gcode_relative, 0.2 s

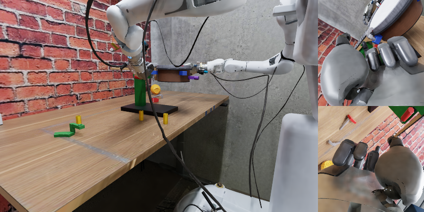R 569 -225 205, 38 81 -44, -87 47 12, 30, tips -66 -143 229, -61 -181 228, -30 -140 134, -6 -137 139, 10 -146 127. L 533 126 274, 1 -94 33, 14 -32 -94, 39, tips -62 146 219, -61 196 219, -28 153 120, -7 157 116, 12 161 110. Camera 28 820 242, 52 -83 -22, -85 -53 0

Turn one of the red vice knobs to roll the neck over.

T1 G91 G1 X15.8 Y-14.9 Z-11.2 A-1.9 B1.2 C-4.1 S33.2
T2 G91 G1 X0.7 Y12.5 Z-18.5 A-2.7 B3.8 C2.1 S42.1
